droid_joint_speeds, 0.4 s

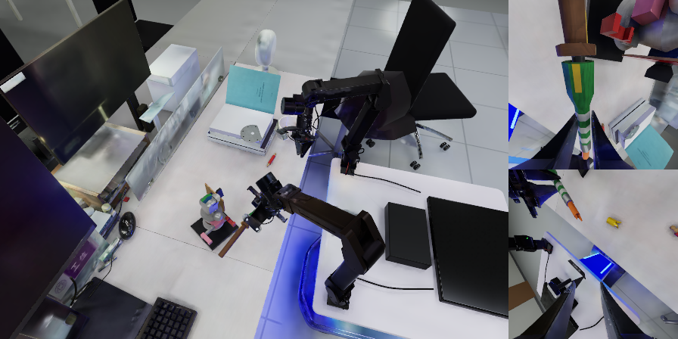R joints 20 79 76 -77 -34 -6, 213 -131 189, -8 55 -83, 44 -73 -53, 35. L joints -34 86 62 -35 -6 -100, 320 104 115, 43 -22 -88, 82 -31 48, 18. Camera 201 627 1023, 16 -60 -79, -97 -26 0

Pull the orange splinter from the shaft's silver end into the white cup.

[0.30, 0.72, 0.48, 0.30, -0.10, -0.39, 0.59, 0.00, 0.01, 0.01, -0.02, -0.01, -0.01, 1.00]
